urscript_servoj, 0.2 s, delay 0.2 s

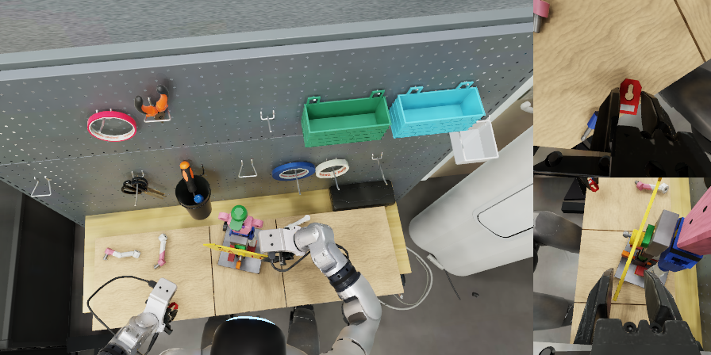R joints -52 -32 34 2 8 33 77, 266 5 235, -14 70 -70, 98 18 -2, 31. L joints 33 72 -9 -21 -41 27 -9, 121 246 83, 34 -20 -92, -51 -86 -1, 24. Camera 75 -10 1257, 36 2 -93, 8 -100 1
servoj([-0.9140, -0.5549, 0.5858, 0.0425, 0.1449, 0.5817, 1.3416]) # right
rq_move(159) # right
servoj([0.5741, 1.2504, -0.1498, -0.3751, -0.7112, 0.4664, -0.1557]) # left
rq_move(182) # left

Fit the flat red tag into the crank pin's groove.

rq_move(163) # right
servoj([0.7152, 1.0693, -0.1777, -0.4771, -0.4495, 0.1302, 0.0347]) # left
rq_move(200) # left
